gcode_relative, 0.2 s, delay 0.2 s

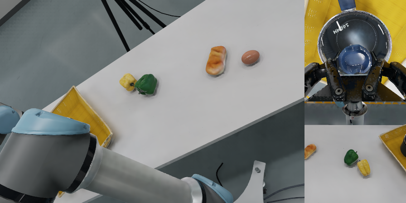R 271 621 149, 0 0 -100, 100 -10 0, 62. Camera 150 -250 760, 34 54 -77, 22 -84 -50

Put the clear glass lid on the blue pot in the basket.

G91 G1 X-0.5 Y0.5 Z-2.0 A0.0 B0.0 C0.0 S22.5
